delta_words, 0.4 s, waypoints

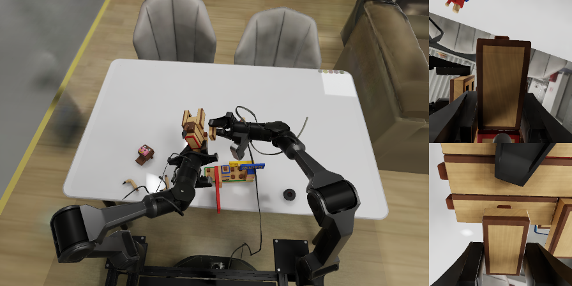R 3 723 485, -91 28 31, -27 -96 8, 31. L -54 730 421, 15 35 92, -96 28 5, 31. Camera 960, 0 86 51, 100 0 0

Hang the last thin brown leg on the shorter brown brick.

R left 9 down 3 tipaway 0 close 31 L right 1 ccw 1 close 31
